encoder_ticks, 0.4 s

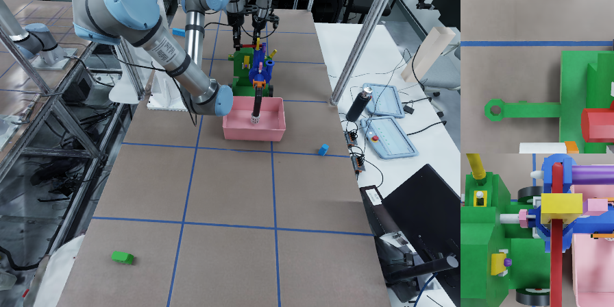R joints 34 -31 116 -133 108 67, 398 -41 361, 10 1 -99, -2 -100 -2, 17. L joints -47 -134 -103 -65 -128 -50, 485 160 247, -13 -2 -99, -1 -100 2, 64. Camera 420 -1132 1012, -3 57 -82, 100 5 0
2438,1700,3364,540,3272,2806,17,1509,518,878,1314,588,1474,64

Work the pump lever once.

2438,1699,3364,539,3274,2806,0,1509,518,878,1314,588,1474,64
